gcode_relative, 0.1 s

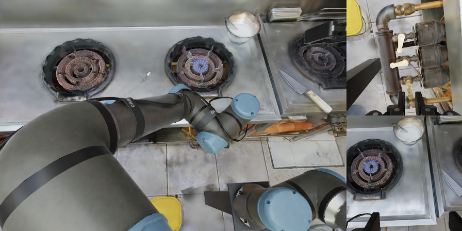R 376 -377 430, 49 -2 -87, -3 -100 0, 88. L 269 -229 5, 0 -1 -100, 99 -15 0, 16. Camera 70 -1 766, 37 -4 -93, -5 -100 2

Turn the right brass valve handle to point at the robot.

T2 G91 G1 X0.1 Y-0.3 Z-3.9 A-0.1 B0.0 C2.6 S15.8
